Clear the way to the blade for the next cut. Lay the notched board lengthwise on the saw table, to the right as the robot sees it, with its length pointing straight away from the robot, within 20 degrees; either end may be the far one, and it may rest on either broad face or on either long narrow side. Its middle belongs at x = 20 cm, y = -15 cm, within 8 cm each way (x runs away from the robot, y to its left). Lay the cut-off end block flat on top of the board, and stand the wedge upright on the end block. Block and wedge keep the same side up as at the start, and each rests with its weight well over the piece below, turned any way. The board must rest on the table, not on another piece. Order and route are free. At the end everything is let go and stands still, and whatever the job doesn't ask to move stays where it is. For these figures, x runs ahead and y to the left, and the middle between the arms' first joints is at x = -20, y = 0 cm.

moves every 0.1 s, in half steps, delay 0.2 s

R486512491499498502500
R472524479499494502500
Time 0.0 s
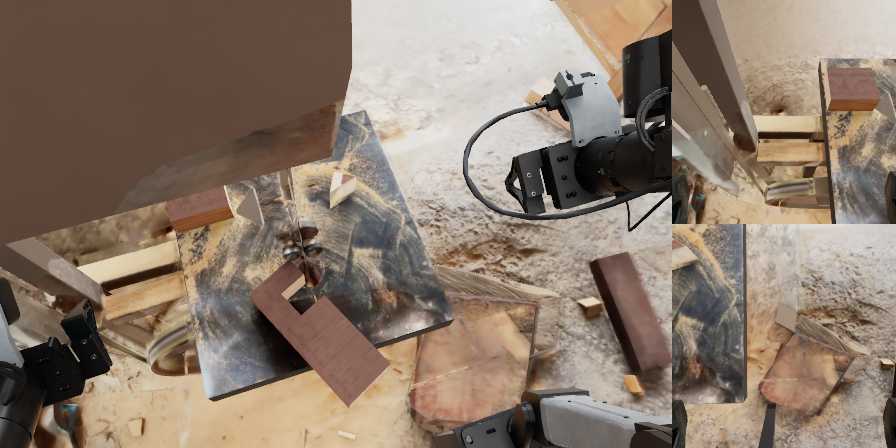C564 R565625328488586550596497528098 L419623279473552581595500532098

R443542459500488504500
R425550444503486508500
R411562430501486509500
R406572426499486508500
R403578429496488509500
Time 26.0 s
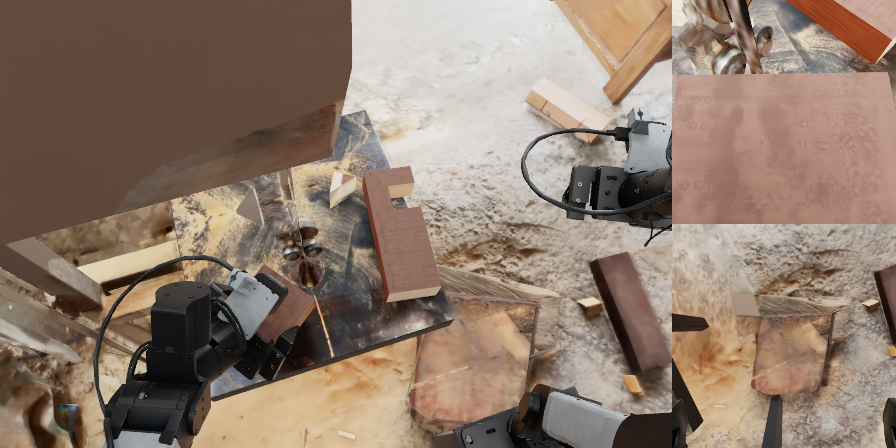C564 R595647329507590543599499486098 L479669294543568560582499442091

L593474548501418496490
L592448586514416497490
L583434619524420494490
L578436634526428493490
L563448644524434494490
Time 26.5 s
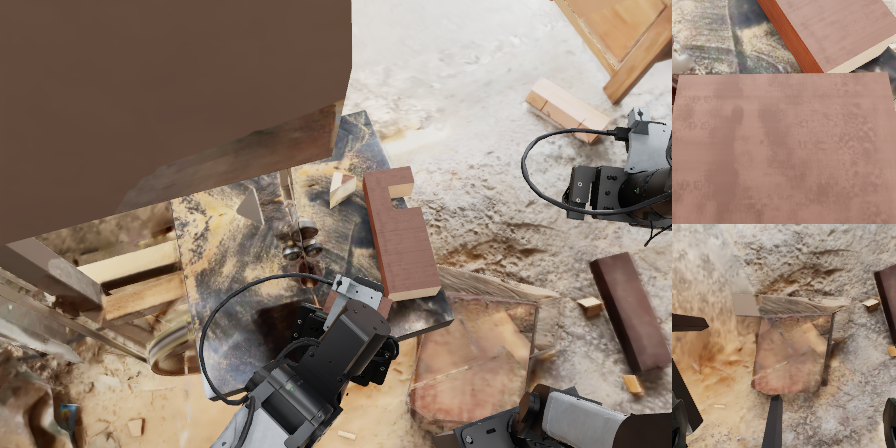C564 R595647329507590543599499486098 L507673294522576561595498468091

L556456647523442496490
L548466644523450496490
L540474643522454498490
L523484620520462499490
L506490603519466501490
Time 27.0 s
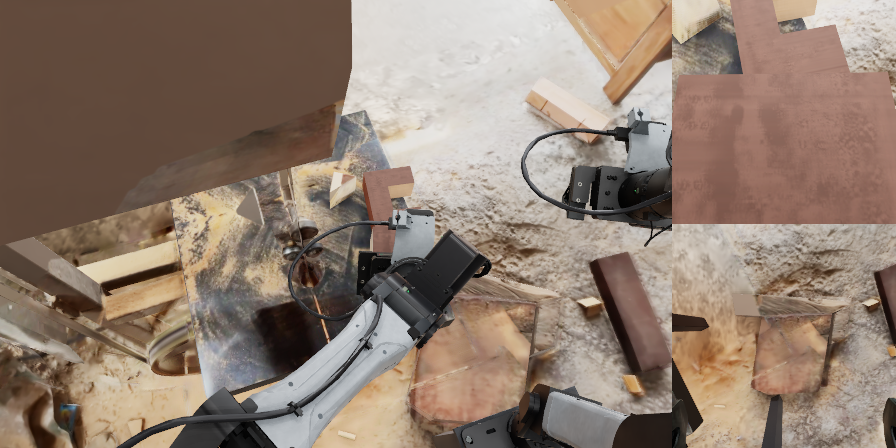C564 R595647329507590543599499486098 L525676319502575566600499497091

L492486567518474503490
L487478544520480503490
L483480528518484503490
L481490523518486504490
L478498518515488506490
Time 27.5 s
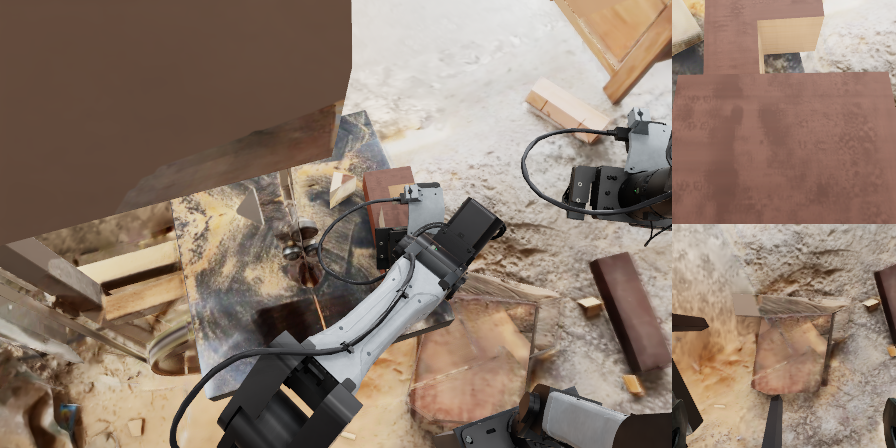C564 R595647329507590543599499486098 L530683332495575566600498509091

L474506512512490509490
L471504508509490510490
L473502505505490510490
L473502503505490510490
L473502503505492510490
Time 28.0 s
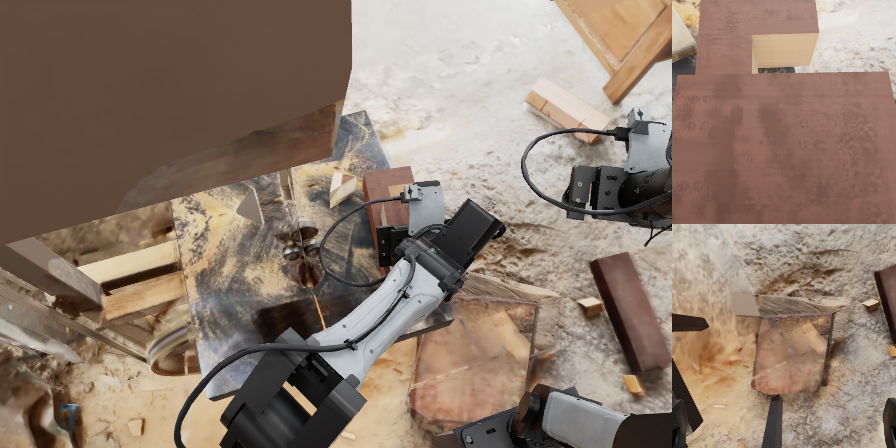C564 R595647329507590543599499486098 L531683334496571570599495511091

L473502503505492510490
L473502503505490510490
L475500503503492510490
L480500503503494508490
L484500503502496505490
L487500501500496504490
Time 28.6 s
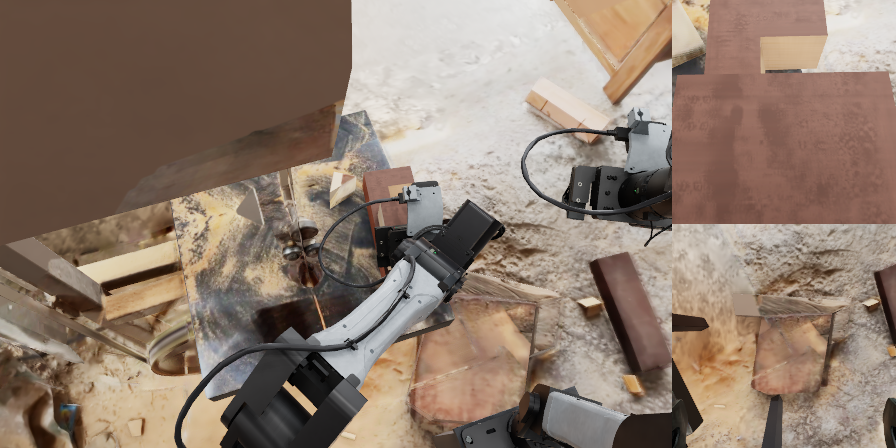C564 R595647329507590543599499486098 L530683334493570571599497513091

L489500500
L491500501
L493500502
L493500502
hold
